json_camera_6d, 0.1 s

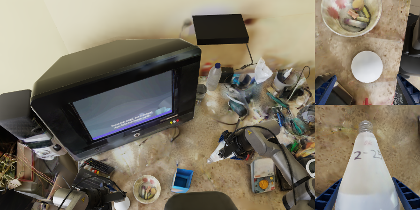R 330 211 1177, -24 42 88, -55 -80 23, 87. L -191 445 1122, 47 34 82, 23 85 -48, 101. Camera 1270, -1 -49 -87
{"right": {"position": [0.330, 0.211, 1.177], "rotation": [-0.797, 0.429, -0.424, -0.553, -0.802, 0.227], "gripper": 0.087}, "left": {"position": [-0.191, 0.445, 1.122], "rotation": [0.854, -0.413, -0.317, 0.231, 0.846, -0.481], "gripper": 0.101}}

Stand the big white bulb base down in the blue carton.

{"right": {"position": [0.331, 0.209, 1.176], "rotation": [-0.797, 0.435, -0.419, -0.555, -0.801, 0.225], "gripper": 0.069}, "left": {"position": [-0.191, 0.445, 1.122], "rotation": [0.854, -0.413, -0.316, 0.231, 0.846, -0.480], "gripper": 0.101}}
